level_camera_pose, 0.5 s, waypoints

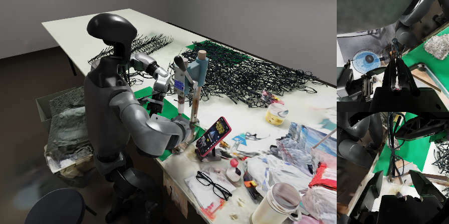R -10 555 510, -26 81 52, 45 -38 81, 59. L -77 548 551, -26 70 -66, 5 69 72, 3. Camera 665, 0 65 76, 100 0 0
R498639377474581552545462581059 L481637388474570434505569572003

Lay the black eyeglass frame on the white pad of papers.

R497643380475581552544462581060 L481637388474570434505569572000
